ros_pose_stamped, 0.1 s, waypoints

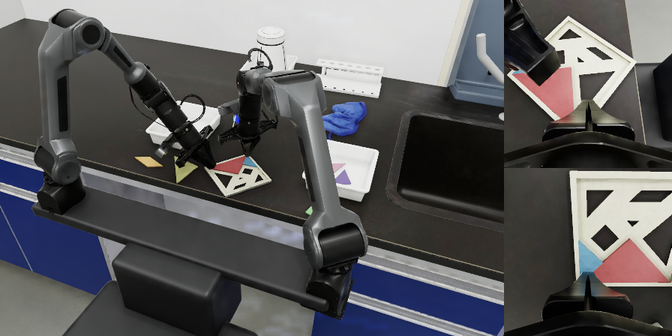R 355 14 36, 6 9 -99, -77 64 1, 0. L 265 80 37, 4 -59 -81, -100 0 -4, 0. Camera -515 -365 730, 72 30 -62, 39 -92 0
right_pose: {position: {x: 0.3553, y: 0.0140, z: 0.0365}, orientation: {x: -0.426, y: 0.903, z: 0.026, w: 0.047}}
right_gripper: {position: 0.0000}
left_pose: {position: {x: 0.2654, y: 0.0804, z: 0.0374}, orientation: {x: 0.670, y: -0.676, z: 0.232, w: 0.203}}
left_gripper: {position: 0.0000}

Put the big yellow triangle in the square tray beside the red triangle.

right_pose: {position: {x: 0.3540, y: 0.0119, z: 0.0387}, orientation: {x: -0.429, y: 0.901, z: 0.020, w: 0.059}}
left_pose: {position: {x: 0.2645, y: 0.0847, z: 0.0417}, orientation: {x: 0.670, y: -0.675, z: 0.234, w: 0.204}}
left_gripper: {position: 0.0400}
